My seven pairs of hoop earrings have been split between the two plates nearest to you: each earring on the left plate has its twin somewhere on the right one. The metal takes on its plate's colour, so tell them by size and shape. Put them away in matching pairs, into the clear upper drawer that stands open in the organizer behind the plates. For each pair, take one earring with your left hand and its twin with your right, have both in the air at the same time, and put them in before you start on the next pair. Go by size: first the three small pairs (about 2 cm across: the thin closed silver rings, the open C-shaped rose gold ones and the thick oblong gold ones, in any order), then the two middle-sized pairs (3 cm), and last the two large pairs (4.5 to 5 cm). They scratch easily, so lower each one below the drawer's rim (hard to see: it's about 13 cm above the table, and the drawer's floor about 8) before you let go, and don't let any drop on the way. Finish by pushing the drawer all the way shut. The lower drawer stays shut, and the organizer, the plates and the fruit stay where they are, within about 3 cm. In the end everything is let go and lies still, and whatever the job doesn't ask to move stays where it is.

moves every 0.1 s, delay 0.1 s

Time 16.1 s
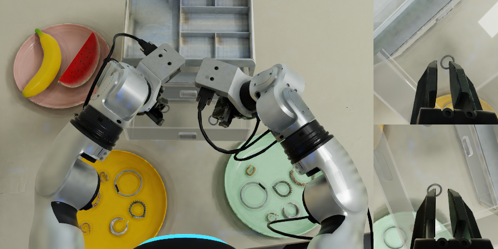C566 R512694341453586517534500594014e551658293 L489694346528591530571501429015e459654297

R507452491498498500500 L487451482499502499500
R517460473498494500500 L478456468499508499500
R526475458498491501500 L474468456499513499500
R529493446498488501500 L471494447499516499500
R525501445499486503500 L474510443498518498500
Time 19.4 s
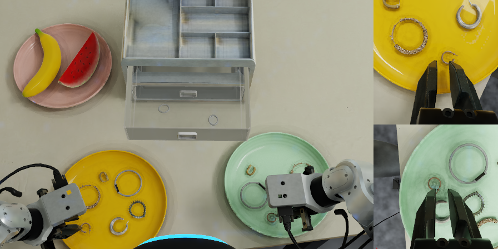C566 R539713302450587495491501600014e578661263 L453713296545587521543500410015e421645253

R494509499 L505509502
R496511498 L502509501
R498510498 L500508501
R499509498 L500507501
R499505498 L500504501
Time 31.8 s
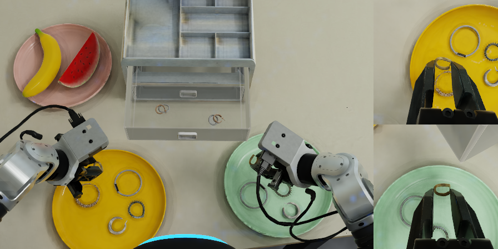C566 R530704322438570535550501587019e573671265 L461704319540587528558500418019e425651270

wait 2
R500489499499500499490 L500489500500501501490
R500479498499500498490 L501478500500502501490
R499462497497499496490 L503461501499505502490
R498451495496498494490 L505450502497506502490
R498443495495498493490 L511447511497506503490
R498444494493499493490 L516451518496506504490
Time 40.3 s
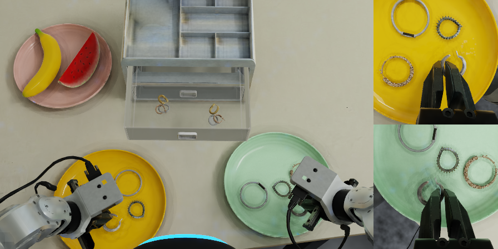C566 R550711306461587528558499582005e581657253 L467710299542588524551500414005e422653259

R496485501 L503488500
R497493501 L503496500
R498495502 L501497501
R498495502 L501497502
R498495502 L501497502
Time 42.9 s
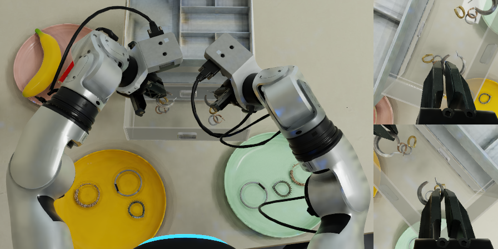C566 R512685345455581537568505573005e550656294 L489686345547587515535497407005e456644297

R497522513503502497495 L506518494503502500496
R499514507503500497495 L505509499503502500496
R498510505503499497495 L503505500
R497503504503499497495 L503500502
R497500503502499497495 L503497502
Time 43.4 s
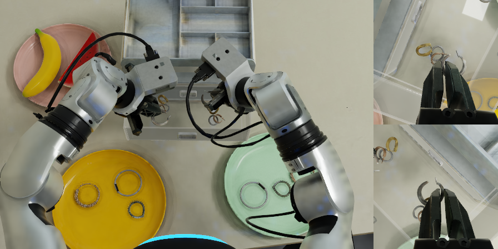C566 R512694349456581539571504570005e547660294 L488696342546587516535498406005e451651296

R497498502502499498495 L503495503
R497497502502498498495 L503496502
R496496502503498498495 L502496502
R497497502503498498495 L503495502
R498497501502499498495 L502496502
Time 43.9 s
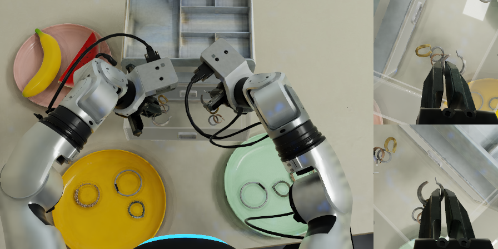C566 R511695350457581540571503570005e546661294 L488696342546587516535499406005e451651296

R499498501 L502496502
R499498501 L501498501
hold
hold
hold
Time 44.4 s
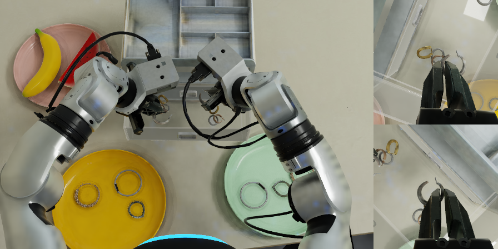C566 R511694350457581541570502571005e546660294 L489695343546587517535500406005e451650296

hold
R500500500500500500515 L500500500500500500516
R500499500500500500515 L500499500500500500516
R501487499500500500511 L500488499500500500512
R502476497 L500477498
R512464483499497500500 L496459489500498500500
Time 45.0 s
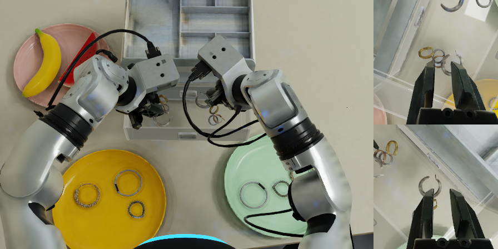C566 R511691350459581542571500570019e548659294 L489693343546587518535501406019e450649295

R521458469498494500500 L491448480499496499500
R529466454498489500500 L485458459498495499500
R530478445497484500500 L482474444498494499500
R532494441496481500500 L481502436498494500500
R531502440496480500500 L483520435498494500500
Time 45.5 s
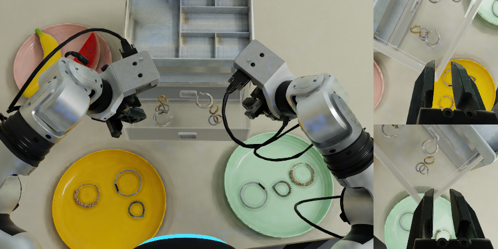C566 R525678339459583538566497576019e561652289 L483676332545587522542501409019e440641290

R529517442497483501500 L485534444500490500500
R527523446499486501500 L485537455503486500500
R519537459501491502500e522500448 L489542466502484500500
R513546473503495501500e513503459 L492547474502482499500
R505549487503498502500 L498545485502483498500e489516469
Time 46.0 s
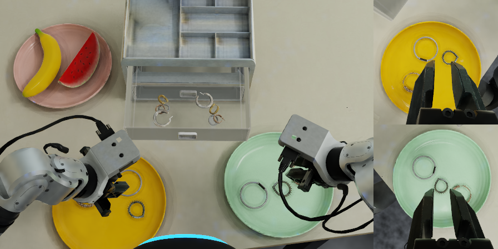C566 R542693312456587522550503587019e579653264 L475695307538588528560499420019e428659274

R502548496503500501500 L499543492502484499500e495516476
R503538501 L499533498502488500500
R506532499500502498500 L500528497500491500500
R506522499 L499519498500494501500
R505517499 L498515497499496501500
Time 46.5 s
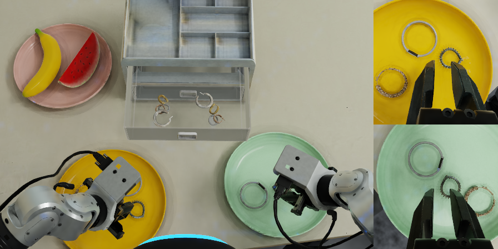C566 R542710310454586524549501587019e579659260 L475710305534586537575500433019e426666266

R504510498 L497511496
R504506497 L498507496
R503503497 L499505495
R503503497 L500505495
R503503497 L500505495
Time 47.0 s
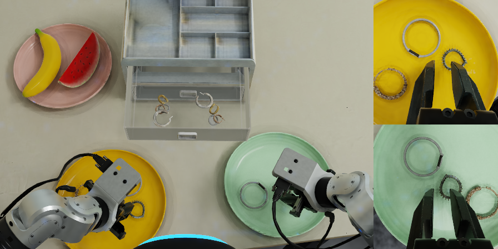C566 R543713310455586524549501587019e579661260 L474712305532586539576501435019e427667265

R503502498 L500505495
R502501499 L499503496
L500502497
hold
hold
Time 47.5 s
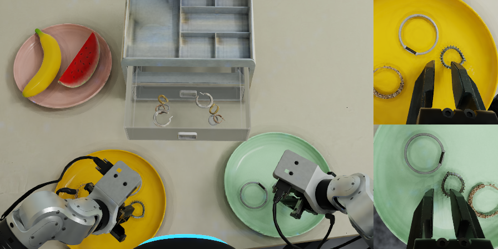C566 R543714309455586523549502587019e579661259 L474713304532587537577500436019e427668265

hold
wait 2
R498503502 L501503503
R496506504 L503507505
R497509504 L502509506
R498511500 L500508504
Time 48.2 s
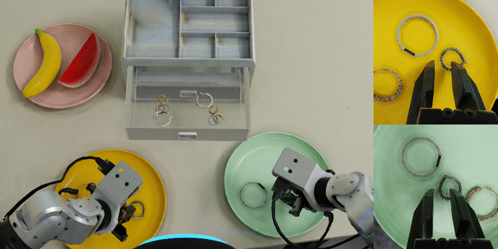C566 R542714310455586524550501587019e579662260 L475714305532587537577500436019e428669265

R499510499 L499507503
R498508500 L500506502
R499506499 L501504501
R499503499
R498502498499500499481 L499501500500500500481
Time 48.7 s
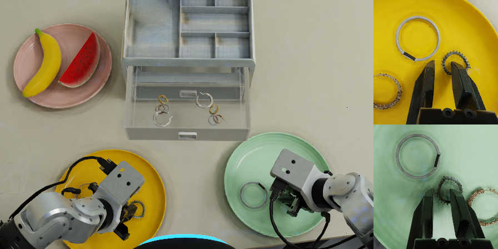C566 R543717311455586525550501586019e578664261 L475716306532587538577500436019e428670265

R498502498499500499481 L499501500500500500481
R498502498499500499493 L499501500500499500493
R498502498 L498501500
R499502498 L498501499
R499502498 L498501499
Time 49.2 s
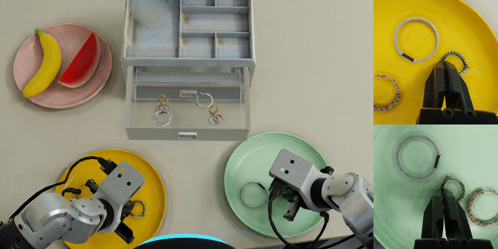C566 R542717311456586525550501586002e578664261 L476716306533586538577499436002e428670265

R500497498 L499497499
R500493498 L499492499
R500484499 L500483499
R500475501 L502474501
R499466503 L504468501
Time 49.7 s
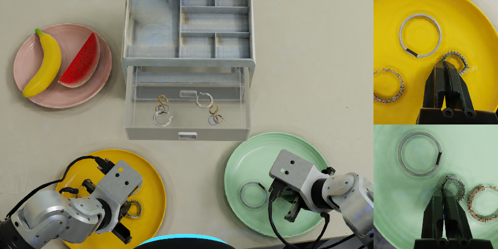C566 R543715310458588524550500586002e578662261 L474714305530587538577501436002e428669266

R498463502 L504465500
R498474502 L505476499
R498486501 L504488498
R499494502 L504496499
R499495502 L503496501
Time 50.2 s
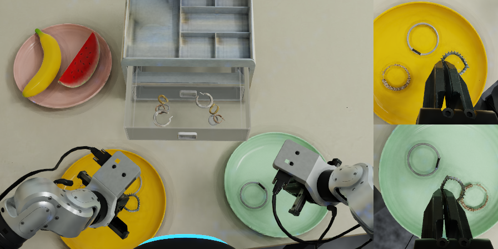C566 R543706310458587524550501586002e579657261 L474705305531587538577501436002e426663268

R500496502 L502497502
R500496502 L502497502
R500496503 L502497502
R500498502 L501498502
L501498501
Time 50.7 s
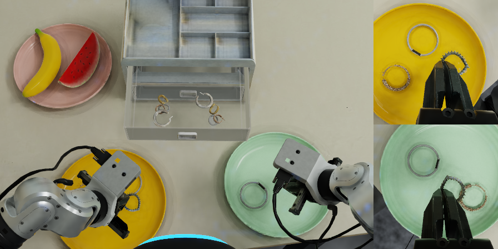C566 R542705311457587524551500586001e579657261 L475704305531587538577500436002e426663268

hold
hold
hold
hold
R499488501 L500489502500504501499
R497476503500499500499 L501478504500507500499
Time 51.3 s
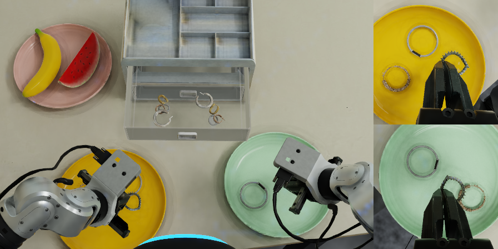C566 R543704311457587525551500586001e579656262 L475703306532587539577501436002e427662269

R490459513499498499499 L503463511499513500499
R484450521498498498499 L506456516497516500499
R480451529495499497499 L511455524495519500499e518468533
R480459532493501496499 L508458531495519502499e524474534
R480466538493507495499 L506462544497515503499
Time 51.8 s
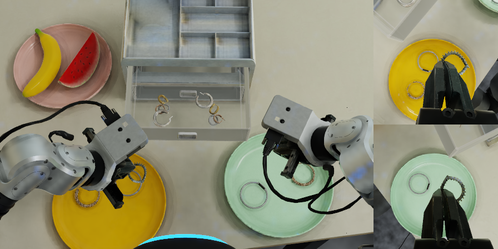C566 R534681321455586525545498589001e574649275 L480683314543585531557501418002e430647279

R480470542494512495499 L505464553498512503499
R478483547494517495499 L507473564499508503499
R477494551495520495499 L509483570499506504499
R479521545496521495499 L507515556499505504499
R485541538498521495499 L501538542501504504500
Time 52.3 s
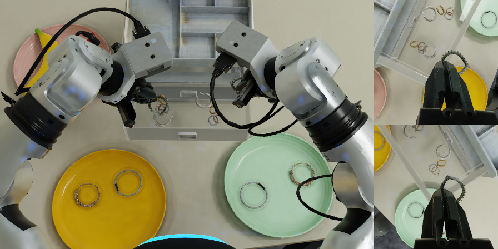C566 R518671340461589524557503582001e553640293 L489669337548586518538498408001e447635292

R492549526501516495499 L497551516502503502500
R495545518502510496499 L499550500503502502500
R500532512503504497499 L499537494503501501500
R499522509504501497499 L506524495
R500512506504500497499 L504513500
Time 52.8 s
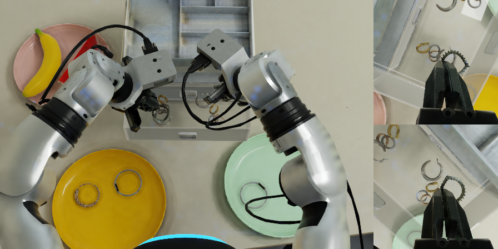C566 R514691347467591526571505570001e541650297 L488691341546587515535498406001e450646295

R498508504503499497499 L502509501
R498502503503498497499 L502503501
R497500503503498497499 L502500501
R498498503502498497499 L502497502
R498497503502498497499 L501497502
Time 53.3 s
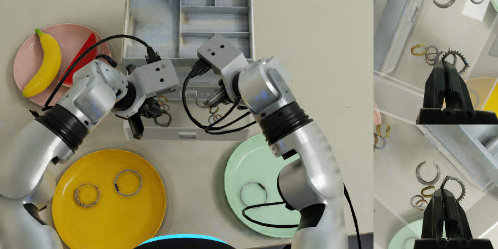C566 R514695348468591528572504570001e541653297 L489695340547587516534499406001e449648295

R499497502502498497499 L501498502
R498497502503498497499 L500497502
R498497501502498498499 L501498502
R501498501 L500498502
L500498501
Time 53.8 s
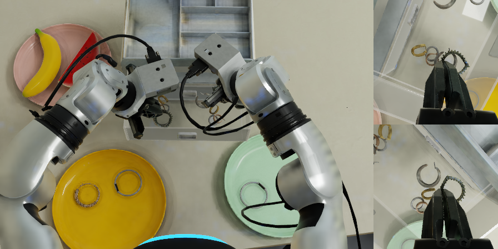C566 R514694349469591529570502571001e540653297 L489694341547587516534499406001e449648295

hold
hold
hold
R500500500500500500518 L500500501500500500518
R500499500500500500518 L500499500500500500518
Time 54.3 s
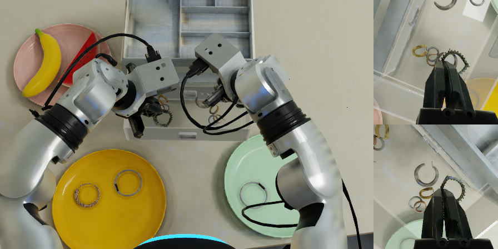C566 R514694349470591529571501571001e540652297 L489694341547587517535499406001e449648295

R501488499500500500512 L500488500500500500513
R502477498 L500478500
R512464488500498500500 L492463492500499500500
R522459477499495501500 L485454483499498500500
R532469464499489502500 L472467465498497500500
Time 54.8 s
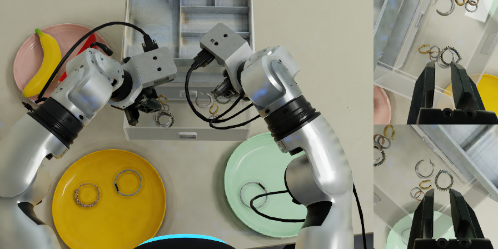C566 R518684348470590531570499571018e545648296 L487684341546587519536502407019e447643293

R533482454499484503500 L465486451497497500500
R537501451499481503500 L460507444497497499500
R533512451500479503500 L464517443498499499500
R529523455501482505500 L468528448499499499500
R528529460503486506500 L472534453500499499500
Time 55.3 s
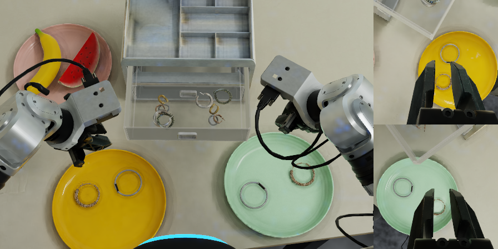C566 R540683329465591524556500583018e569647282 L467682320543588521544500410019e428640276

R523538468504492506500 L478545462501499498500
R521543476506496506500 L482552469502499498500
R512542487506499506500 L490552480501499497500
R507538496506500505500 L493548488501498499500
R504528503506501503500 L496537494
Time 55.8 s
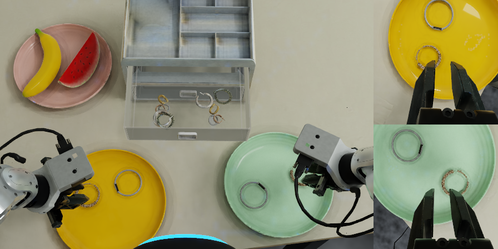C566 R551704314458589520549503587018e579653264 L458702305544587523548499412019e422641259

R504523502504502502500 L495530495500498500500
R505517501 L496522496
R503514500 L497518496498498500500
R504508500 L497512495
R503505499 L497508494
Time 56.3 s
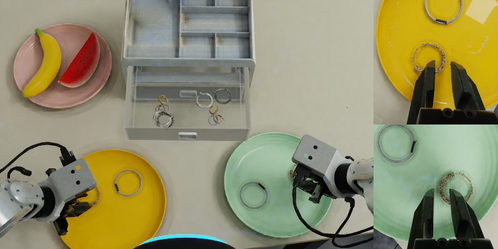C566 R551712315455586524549501587018e579658263 L457711305544586526550501413019e422645261

R503502499 L497506494
R503502498 L497506494
R503502498 L498505494
R503502499 L498505494
R502500500 L498504496
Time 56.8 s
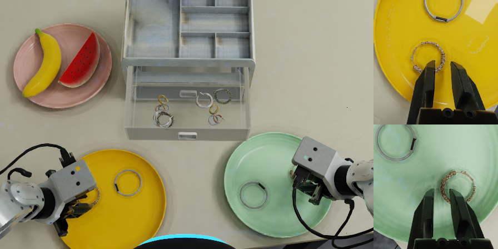C566 R551713315456587524549501587018e579658262 L457712305544586525550500413019e422646261

L499503497
L499501498
hold
hold
hold
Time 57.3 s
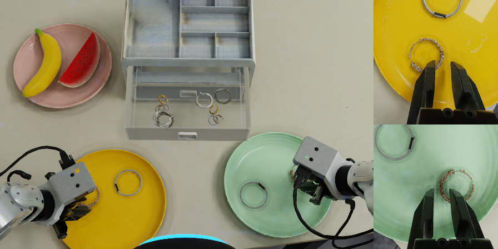C566 R552713315456586524550501587018e579659262 L456713304543587524550499414019e422646261

R499503501 L503503501
R498507502 L505507503
R498509502 L505509503
R499510501 L501510502
R499508501 L499508501
R499507500 L499506501
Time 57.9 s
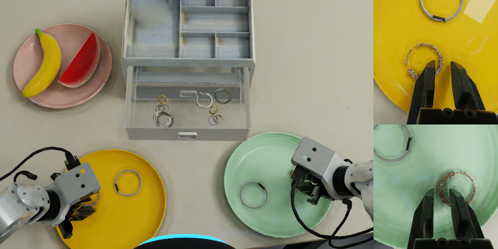C566 R551716316456586525551501586018e578660263 L458716305544587524550499414019e422648262

R499505500 L500503502
R499503500
R499503499499499500482 L500502499500500501482
R499502499499499500482 L500502499500500501482
R498502499500499500494 L500502498499500501493
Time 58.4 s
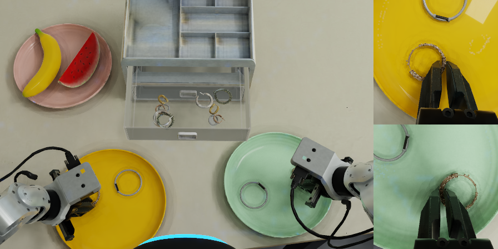C566 R551717316456586525551501586005e578661263 L458716305544586525550500414007e422649263

R498501500 L500502498499500500495
R498501499 L500502498499500500495
R499501499 L500501499499500500495
R499497499 L500497499
R499493499 L500493499
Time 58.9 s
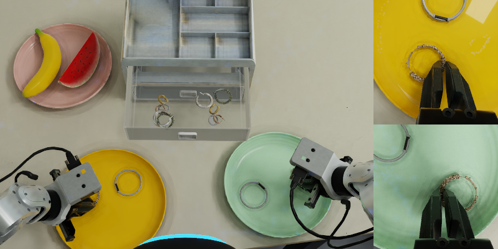C566 R551717316456586525550501587004e578661263 L458716305543586525550500414006e422648262

R500484500 L499484499
R501475501 L500475501
R499467502 L503467504
R498465501 L504465503
R498476501 L503475502
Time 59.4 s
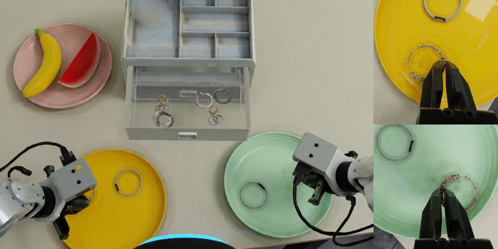C566 R552709316458587525549499587004e579657263 L457709305542588524551500414006e422644261

R498487501 L503487501
R499495501 L503495502
R500495502 L502495503
R500495502 L501495503
R500496502 L501495504
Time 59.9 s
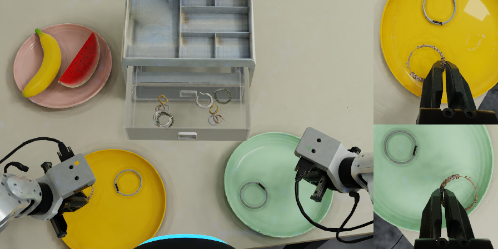C566 R551705316457587524550500587004e579654262 L457705304542588524550499414006e422642260

R500497501 L501496503
R501498501 L501498502
L501499501
hold
hold
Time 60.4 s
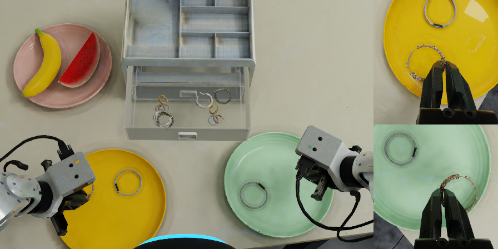C566 R551704316457587525550500587004e579653263 L458704305543587524550499414006e422641260

hold
R499487500 L501488502
R498474501500499501496 L503476504
R491454505500499502496 L511460513500501501495
R485442509500498503496 L519452521
R473441516500499503496 L525449530498501500496
R467447520499499502496 L526452535497500501496
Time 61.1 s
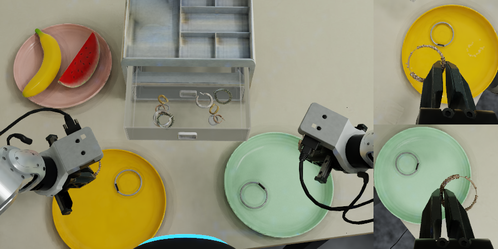C566 R548689319454585526548499588004e579649264 L462691310544586526547502412006e423640263

R459462527498500501496 L527456541497498501496
R458473533497503500496 L526460546498496502496
R453488539497504500496 L528474551498495502496
R452497542498505499496 L530485555498495502496
R457521540499504499496 L526516550499495502496
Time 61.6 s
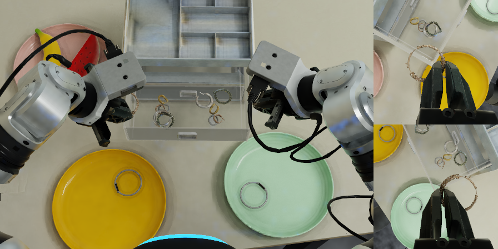C566 R523668333447581525544501590004e565645286 L481670331546586522544500410005e438637287

R465539537501504499496 L519540545501495502496
R481551525502503499496 L510551530501497501496
R492551515503502498496 L505548521503498502496
R499538508504501498496 L500535512503499502496
R496525505504499499496 L501525507503500502496
